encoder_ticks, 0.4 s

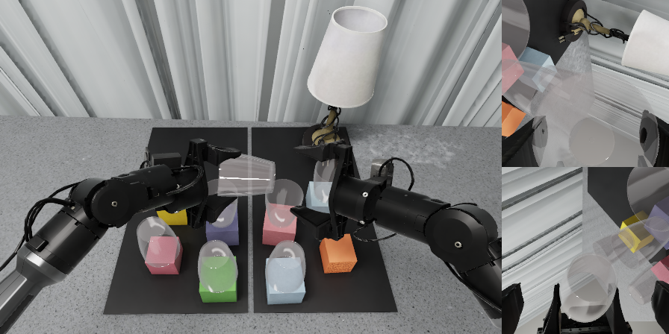R joints 21 69 -74 32 42 81, 293 -76 279, 60 69 -40, -53 -2 -84, 99. L joints -30 78 -77 -32 33 -76, 314 43 266, 61 -68 -41, 49 -8 87, 75. Camera -22 4 699, 63 1 -77, 1 -100 0
2292,2831,1209,2411,2529,2965,99,1707,2938,1169,1685,2426,1185,75

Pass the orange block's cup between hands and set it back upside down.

2326,2847,1190,2421,2518,2977,99,1711,2946,1179,1635,2405,1172,67
